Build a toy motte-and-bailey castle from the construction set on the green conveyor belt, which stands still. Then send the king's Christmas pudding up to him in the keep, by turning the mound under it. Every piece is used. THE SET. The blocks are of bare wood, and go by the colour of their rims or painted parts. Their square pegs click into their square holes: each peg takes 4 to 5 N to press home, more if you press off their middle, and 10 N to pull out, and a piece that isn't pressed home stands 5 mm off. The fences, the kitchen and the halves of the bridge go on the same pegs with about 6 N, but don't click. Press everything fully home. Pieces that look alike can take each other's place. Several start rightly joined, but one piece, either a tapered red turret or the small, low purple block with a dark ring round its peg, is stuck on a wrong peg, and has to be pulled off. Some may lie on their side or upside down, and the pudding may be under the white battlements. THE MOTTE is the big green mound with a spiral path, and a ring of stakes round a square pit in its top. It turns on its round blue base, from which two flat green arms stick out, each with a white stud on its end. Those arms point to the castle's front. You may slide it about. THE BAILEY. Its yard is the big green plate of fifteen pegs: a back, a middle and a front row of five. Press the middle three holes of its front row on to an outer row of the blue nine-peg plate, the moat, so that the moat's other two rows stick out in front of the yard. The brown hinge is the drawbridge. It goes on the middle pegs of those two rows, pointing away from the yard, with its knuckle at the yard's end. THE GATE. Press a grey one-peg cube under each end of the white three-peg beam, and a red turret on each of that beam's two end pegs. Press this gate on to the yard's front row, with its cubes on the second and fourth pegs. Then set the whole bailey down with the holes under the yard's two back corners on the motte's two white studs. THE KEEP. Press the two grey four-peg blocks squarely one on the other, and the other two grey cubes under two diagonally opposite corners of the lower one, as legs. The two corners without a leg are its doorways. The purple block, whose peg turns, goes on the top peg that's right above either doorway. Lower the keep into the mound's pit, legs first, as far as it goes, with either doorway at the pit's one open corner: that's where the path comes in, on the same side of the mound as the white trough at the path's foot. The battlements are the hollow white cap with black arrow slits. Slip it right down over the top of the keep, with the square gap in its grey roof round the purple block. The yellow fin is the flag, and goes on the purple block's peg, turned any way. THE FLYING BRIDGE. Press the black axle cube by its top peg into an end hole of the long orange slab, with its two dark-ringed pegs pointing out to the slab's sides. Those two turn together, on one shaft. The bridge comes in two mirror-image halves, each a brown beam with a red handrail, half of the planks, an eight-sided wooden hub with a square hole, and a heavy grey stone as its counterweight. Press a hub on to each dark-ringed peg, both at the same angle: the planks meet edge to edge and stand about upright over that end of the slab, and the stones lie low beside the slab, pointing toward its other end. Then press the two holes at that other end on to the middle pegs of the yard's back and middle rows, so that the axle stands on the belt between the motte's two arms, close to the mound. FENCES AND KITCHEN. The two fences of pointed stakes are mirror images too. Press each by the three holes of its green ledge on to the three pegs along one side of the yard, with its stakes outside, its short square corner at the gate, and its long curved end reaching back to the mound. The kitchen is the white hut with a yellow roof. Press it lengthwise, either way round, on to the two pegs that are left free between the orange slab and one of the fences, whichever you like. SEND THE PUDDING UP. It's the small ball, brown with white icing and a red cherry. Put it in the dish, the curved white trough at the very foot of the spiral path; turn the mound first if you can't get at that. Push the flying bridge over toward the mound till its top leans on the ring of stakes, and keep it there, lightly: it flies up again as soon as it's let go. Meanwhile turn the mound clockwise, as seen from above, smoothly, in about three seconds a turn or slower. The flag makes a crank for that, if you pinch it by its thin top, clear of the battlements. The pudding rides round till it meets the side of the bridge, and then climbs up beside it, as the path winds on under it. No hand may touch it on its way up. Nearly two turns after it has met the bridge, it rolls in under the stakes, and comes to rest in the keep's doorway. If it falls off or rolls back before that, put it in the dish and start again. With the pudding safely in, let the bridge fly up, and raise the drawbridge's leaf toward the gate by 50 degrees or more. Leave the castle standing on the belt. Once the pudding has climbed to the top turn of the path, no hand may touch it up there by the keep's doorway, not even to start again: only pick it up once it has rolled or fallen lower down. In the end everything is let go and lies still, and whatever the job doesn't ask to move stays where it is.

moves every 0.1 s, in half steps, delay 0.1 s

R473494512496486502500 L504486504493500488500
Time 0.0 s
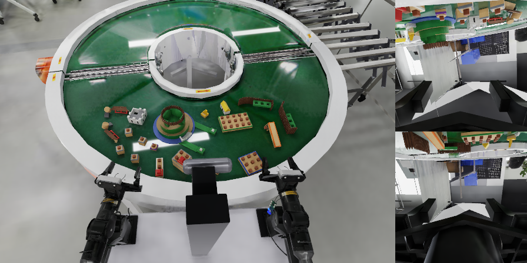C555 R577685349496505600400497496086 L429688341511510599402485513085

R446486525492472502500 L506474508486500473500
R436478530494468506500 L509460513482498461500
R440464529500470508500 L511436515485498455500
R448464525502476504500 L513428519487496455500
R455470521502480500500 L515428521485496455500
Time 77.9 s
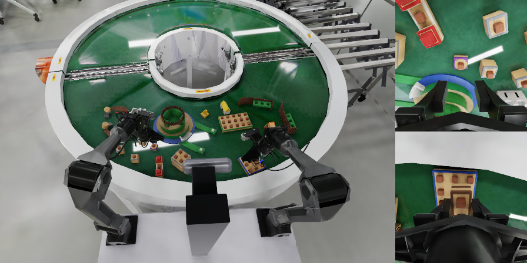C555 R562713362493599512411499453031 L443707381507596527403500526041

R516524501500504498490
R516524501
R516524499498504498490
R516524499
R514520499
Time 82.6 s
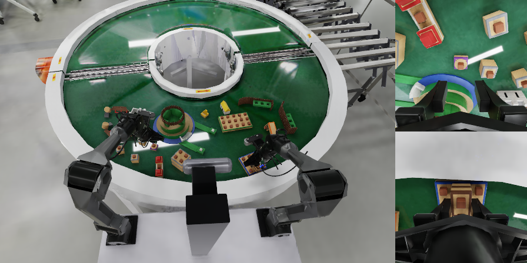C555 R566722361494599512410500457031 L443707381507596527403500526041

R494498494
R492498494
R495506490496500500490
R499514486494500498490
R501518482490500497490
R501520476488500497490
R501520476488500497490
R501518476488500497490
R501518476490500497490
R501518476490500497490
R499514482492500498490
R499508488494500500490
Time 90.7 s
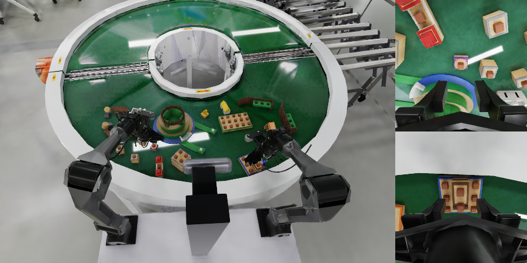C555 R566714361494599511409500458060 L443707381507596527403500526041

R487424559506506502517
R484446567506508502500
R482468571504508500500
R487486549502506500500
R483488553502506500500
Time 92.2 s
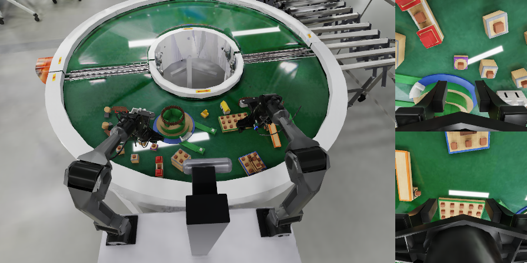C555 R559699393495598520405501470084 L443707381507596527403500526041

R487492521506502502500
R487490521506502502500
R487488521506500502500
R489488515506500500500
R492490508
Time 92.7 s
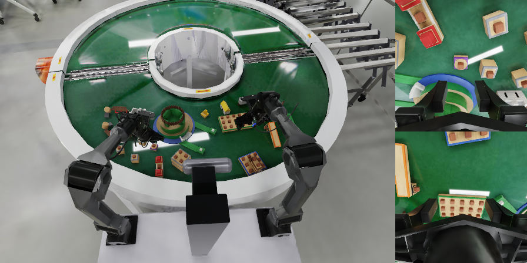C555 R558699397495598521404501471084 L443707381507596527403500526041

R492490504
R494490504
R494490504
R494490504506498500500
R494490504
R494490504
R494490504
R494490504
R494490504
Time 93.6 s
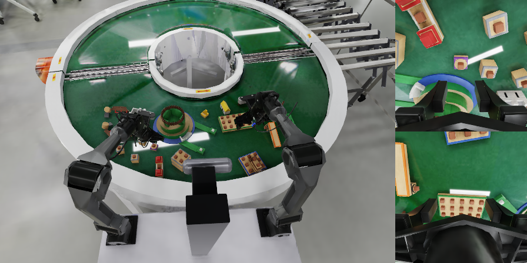C555 R557699397495598521404501472084 L443707381507596527403500526041

R496490504
R498492504
R500492504
R500492504
R500492504
R500492504
R500492504
R500492504
R500492504
R500492502
R500496500
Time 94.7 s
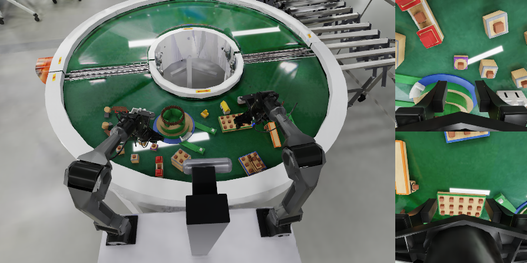C555 R557698398495597522404501471084 L443707381507596527403500526041

hold
hold
hold
R493514526498502502500
R485526551498506502500
R482534563498506502500
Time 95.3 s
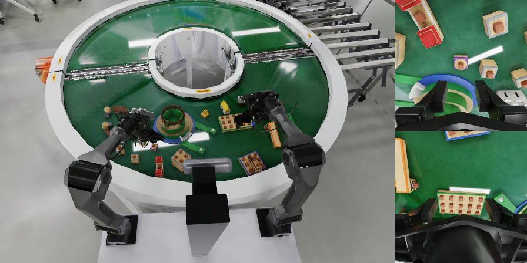C555 R556698400494597523404501472084 L443707381507596527403500526041

R478548563498508502500
R478550561498506500500
R481548557498506500500
R488530539
R492528528
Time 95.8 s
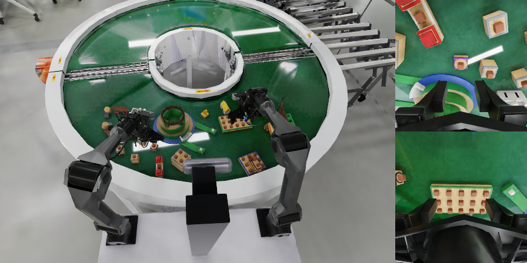C555 R553709411495598521403501476084 L443707381507596527403500526041

R493526520
R493526518
R495522516
R495518512502502500500
R495516510
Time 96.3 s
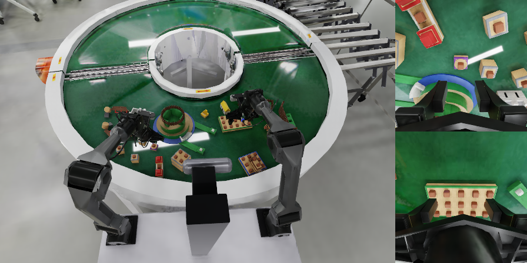C555 R552715414496598521403501477084 L443707381507596527403500526041

R497514510
R498514508
R498514508
R498510506
R498504504
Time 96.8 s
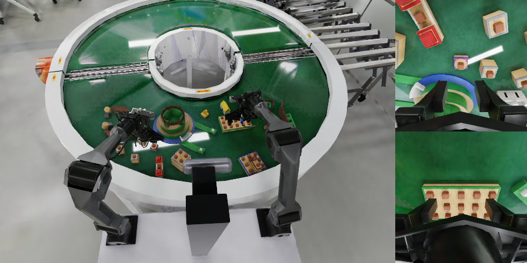C555 R552718416496598521403501477084 L443707381507596527403500526041

hold
hold
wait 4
R500510500
R502520500498500500500
R502524498
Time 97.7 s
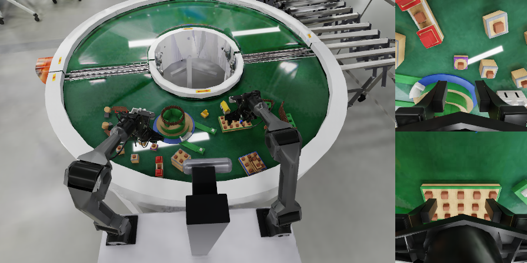C555 R551719416496598522403501478084 L443707381507596527403500526041

R502526498
R500524500
R500522502
R500522500
R500522500
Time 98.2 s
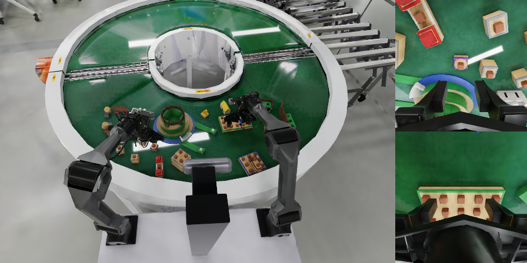C555 R551723417496598521403501478084 L443707381507596527403500526041

R500520500
R500512498
R500508498
R500504498
R500504496
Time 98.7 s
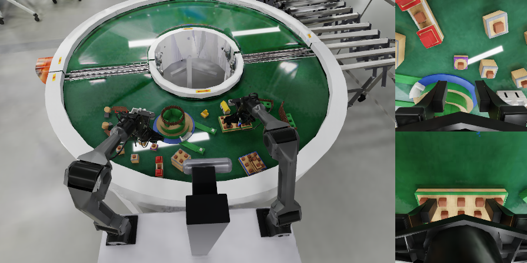C555 R551726417496598521403501478084 L443707381507596527403500526041

R500504496
R500504498
R500504498
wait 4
R500502498498500500460
R500502498498500500460
R500500498498500500460
R500500498498500500460
R500500498498500500460
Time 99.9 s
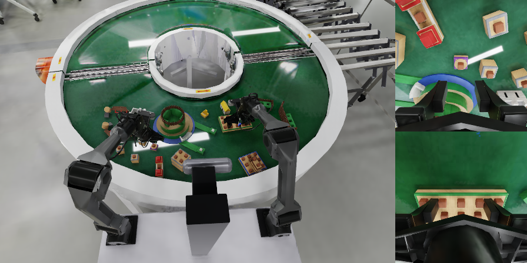C555 R551726417496598521403501478077 L443707381507596527403500526041

hold
hold
hold
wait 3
R500456498502500500490
R500410500504500502490
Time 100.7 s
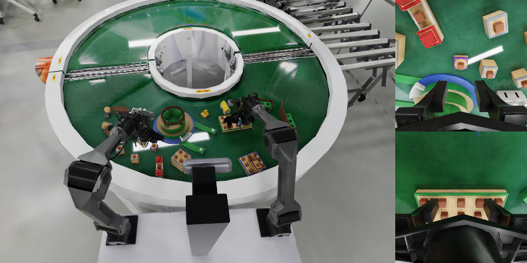C555 R551726417496598520403501478077 L443707381507596527403500526041

R506388472504496500490
R513376445506492500490
R518404427504488500490
R521440417500488500490
R523462415500488500490
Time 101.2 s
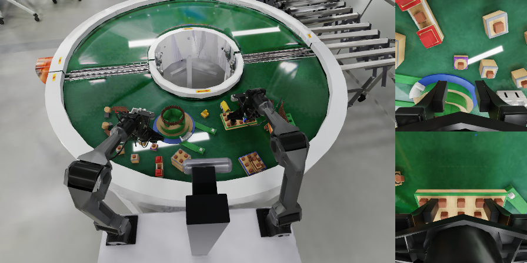C555 R553708408496598519404502473077 L443707381507596527403500526041

R515478443500492502490
R513482447502492502490
R514488439502492504490
R516490425502490504490
R511492451504494504490
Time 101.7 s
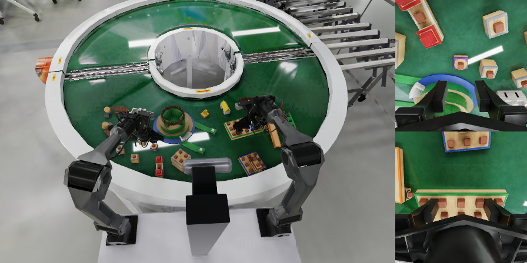C555 R557704392496599516406501466077 L443707381507596527403500526041

R511504453506494502490
R511514447504494502490
R512520439502492502490
R509518454502494504490
R505528474504496504490
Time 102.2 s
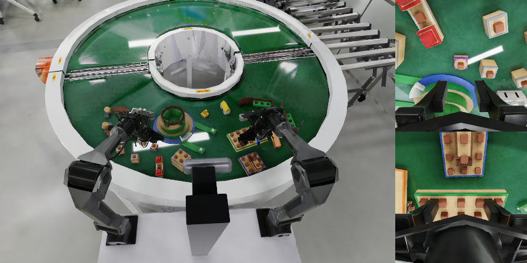C555 R560704378494598517409501459077 L443707381507596527403500526041

R503536488
R500540492
R500536496
R500530498
R498526500502500502490
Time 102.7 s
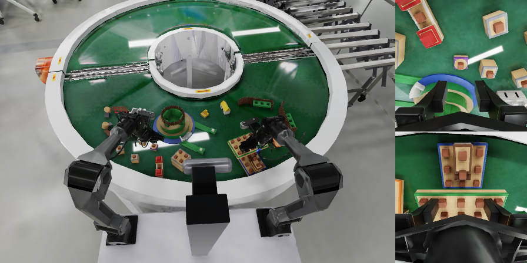C555 R561710374493598517409501458077 L443707381507596527403500526041

R498524500
R498524500
R498524500
R498522500
R498518502
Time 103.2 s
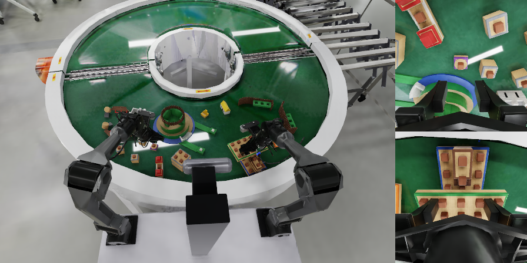C555 R561713373494598518409502458077 L443707381507596527403500526041

R496514504
R496510506
R496510504
R496510504
R496510504
R496510504
R496510504
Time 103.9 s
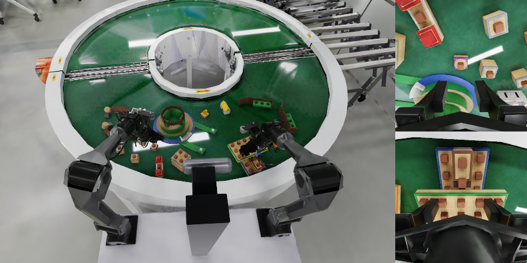C555 R561714373493598518409502458077 L443707381507596527403500526041

R498508504
R498506502
R500506502
R500506502
R500506502
R500506502
R500506502
R500506502
R500504500
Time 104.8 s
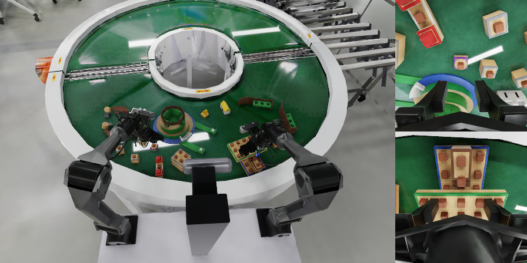C555 R561714373492598519409501458077 L443707381507596527403500526041

R500502500
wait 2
R500502502500500502490
R500502504502500502490
R500504504
R502508502
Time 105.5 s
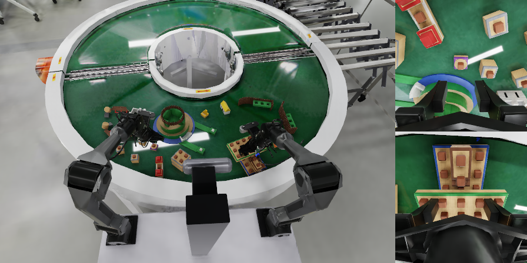C555 R560715374492598519409501458077 L443707381507596527403500526041

R502514498
R502516498
R502516498
R502516500
R502514498
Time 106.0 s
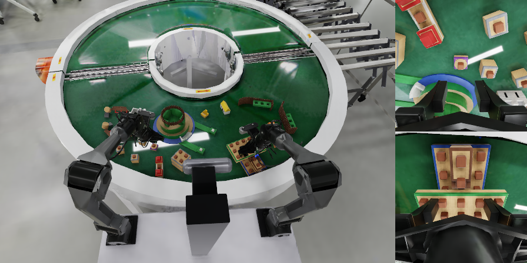C555 R560717374491598519409501458077 L443707381507596527403500526041

R502512496
R502508496
R502504496
hold
hold
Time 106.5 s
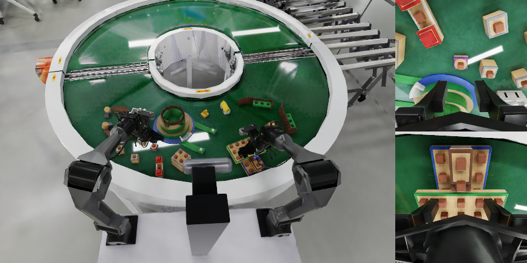C555 R561719373491598519409500458077 L443707381507596527403500526041

hold
R504502498
R504502498
R504502498
hold
R502504500
R500504500
R502506498
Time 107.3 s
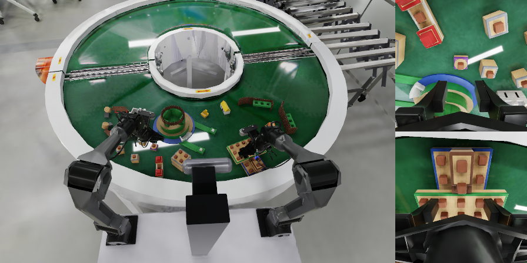C555 R561719373491598520409501458077 L443707381507596527403500526041

R502506496
R500506496
R502508496
R500506494
R498504494
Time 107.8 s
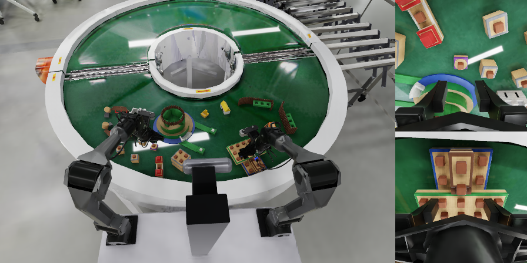C555 R561720373491598520409501458077 L443707381507596527403500526041

R496502494
R494502494
R496502500
R498500504
R502500504
R504498506
R506498504
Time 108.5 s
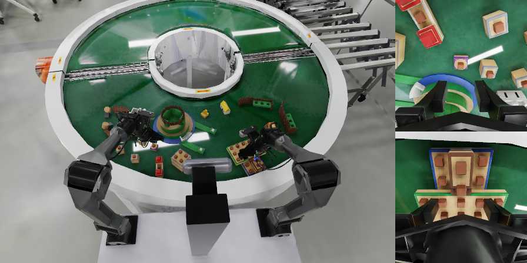C555 R561721372491598519409500458077 L443707381507596527403500526041

R508498500
R506498496
R502498494
R498498494
R496500494
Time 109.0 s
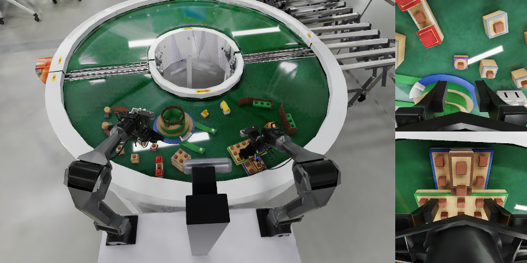C555 R562721373491598520409500458077 L443707381507596527403500526041

R499508490496498500490
R501518484492498500490
R503522478488498497490
R504528470486498497490
R504526472486498497490
R504526472486498497490
R504526472486498497490
R504526472486498497490
R504526472486498497490
R501520480490498497490
R501512488494498500490
R498506494498500500490
R498500500500500500490
R498502500
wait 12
R503522482492498498490
R508540466484498497490
R511550451476498495490
R514560433468496492490
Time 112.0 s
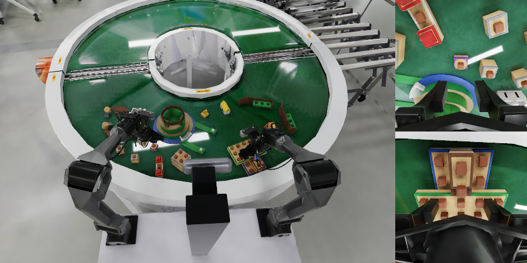C555 R562721373491598520409500458077 L443707381507596527403500526041

R519568417458496492490
R520572403453496489490
R524574387447496489490
R528582369439494486490
R527578375441496489490
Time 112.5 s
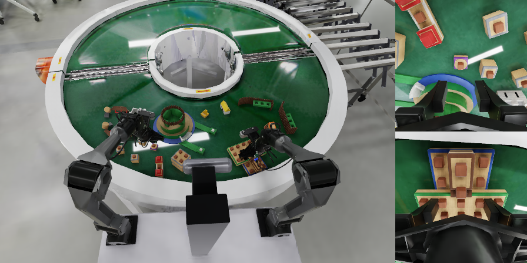C555 R562722372491598520410501456077 L443707381507596527403500526041

R527576377443498489490
R525576377443500489490
R525576377443500489490
R522566397450500491490
R517556417460500494490
R514546433468502494490
R509536450476502497490
R506526464484502499490
R503516478490504499490
R500506494498504502490
R498496508504504502490
R498498504
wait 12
R498458504504504502490
R498416504506504502490
R479392517508492502490
R462380532512478503490
R456410536512476501490
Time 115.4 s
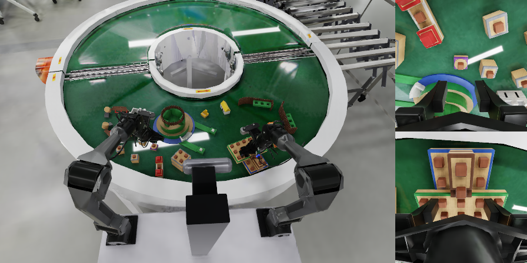C555 R560713373490598519411499455077 L443707381507596527403500526041

R462438526510478501490
R471458516508484500490
R477468515506486500490
R479472515506488500490
R479472517506490500490
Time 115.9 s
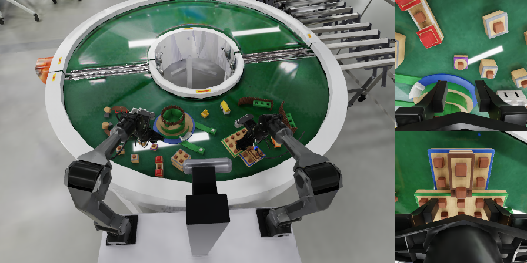C555 R554705377487597521417501444077 L443707381507596527403500526041

R479470515506492502490
R479470515506492502490
R483472513506492502490
R487474511506494502490
R490476507506498502490
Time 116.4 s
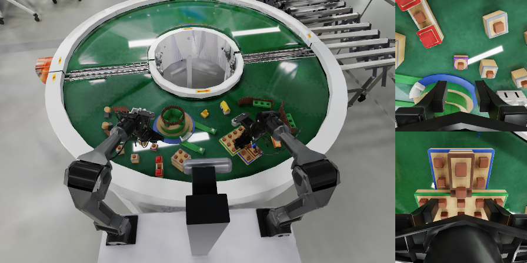C555 R551704379487597520421502439077 L443707381507596527403500526041

R492476508506498502490
R492476508506500502490
R494476508506500502490
R494476508506500502490
R494476508506500502490
R494476508506500502490
R494476508506500502490
R494480506
R496484504
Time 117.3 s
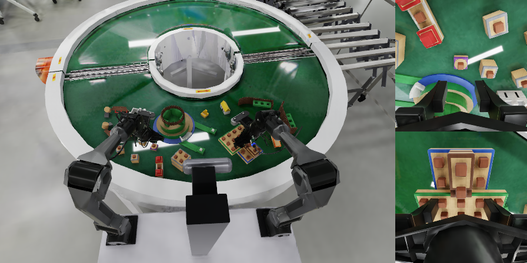C555 R551703380486597521421502438077 L443707381507596527403500526041

R498490502
R498490500
R500490500
R500490502
R500490502
R500490502
R500492500
R500492500
R500492502
R500492502
R500494500
R500494500
R500494500
R500494500
R500494500
R500494500
hold
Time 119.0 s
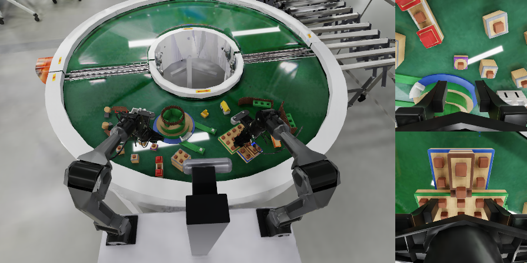C555 R550702380486597522421502438077 L443707381507596527403500526041

hold
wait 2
R473500514500486500490
R444498527498472500490
R449500523498474498490
R441510521498468498490
